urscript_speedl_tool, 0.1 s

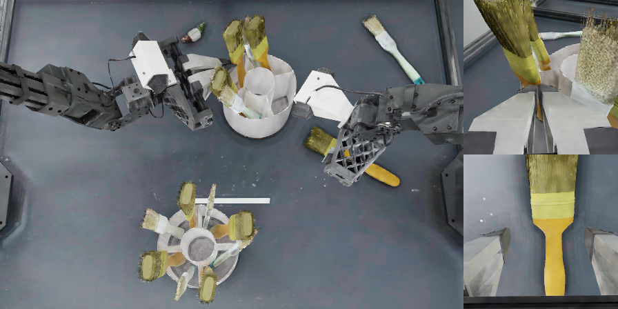R 196 780 234, -6 100 4, 52 0 85, 58. L -10 712 352, 90 12 42, 42 -1 -91, 0. Camera 822, 0 96 28, 100 0 0

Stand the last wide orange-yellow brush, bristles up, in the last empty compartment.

speedl(in_tool([0.002, 0.004, 0.012, 0.00, 0.00, 0.00]), a=5) # right
rq_move(16) # right
speedl(in_tool([0.000, 0.000, 0.000, 0.00, 0.00, 0.00]), a=5) # left
rq_move(255) # left
